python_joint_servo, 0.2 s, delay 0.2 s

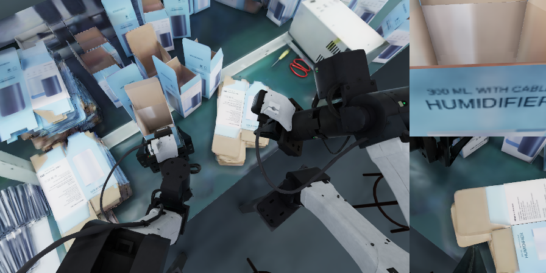R joints -25 43 47 -73 -33 -55, 168 -206 172, 50 37 -78, 59 -80 0, 0. L joints -49 110 29 64 -33 -8, 340 -24 71, 94 -25 -23, -26 -97 -1, 98. Camera 94 5 596, 31 -22 -93, -58 -81 0
right.servo_j([-0.429, 0.742, 0.827, -1.282, -0.573, -0.954])
right.gripper.move(0.000)
left.servo_j([-0.861, 1.912, 0.508, 1.121, -0.584, -0.146])
left.gripper.move(0.098)

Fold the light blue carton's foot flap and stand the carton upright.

left.servo_j([-0.927, 1.761, 0.410, 1.073, -0.644, -0.163])
